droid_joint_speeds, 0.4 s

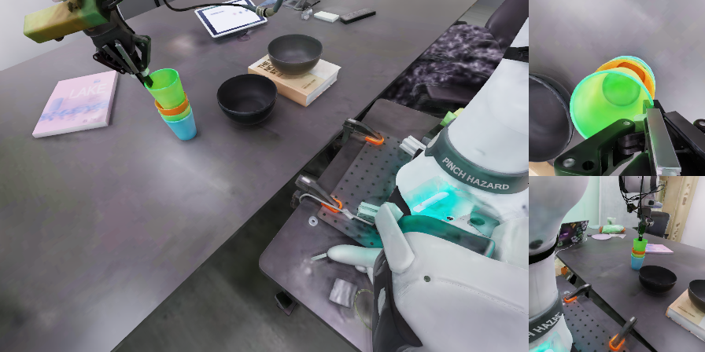R joints 15 35 5 -89 -6 114 73, 620 197 175, -15 -11 -98, 77 61 -19, 3. Camera 107 370 472, 38 -39 -84, -77 -63 -5

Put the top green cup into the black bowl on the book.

[-0.18, -0.43, -0.09, -0.40, 0.03, 0.07, -0.27, 1.00]
